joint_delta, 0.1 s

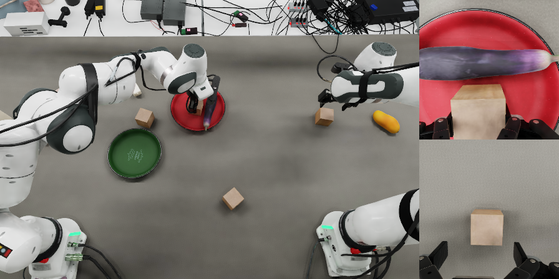R joints 2 6 -6 -140 0 147 9, 484 -549 116, 1 -1 -100, -20 -98 1, 89. L joints -29 54 -19 -74 20 125 51, 546 25 43, 0 1 -100, -97 23 0, 59. Camera -55 -1 1053, 39 -3 -92, -3 -100 2

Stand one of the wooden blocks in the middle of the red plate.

R495493496472506519496501 L500503495514500492521460
